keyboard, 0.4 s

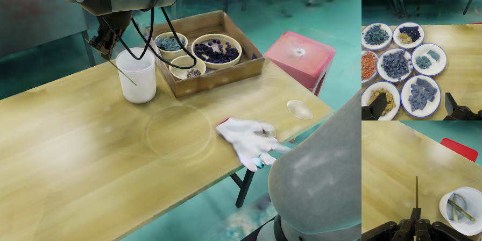R -179 461 602, -31 94 13, 43 1 90, 2. L -516 298 136, -25 87 42, 85 -1 53, 88. Camera 702, 0 76 65, 100 -1 0

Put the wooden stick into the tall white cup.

R> a19 r22 w48 i3 q6 j8 x2
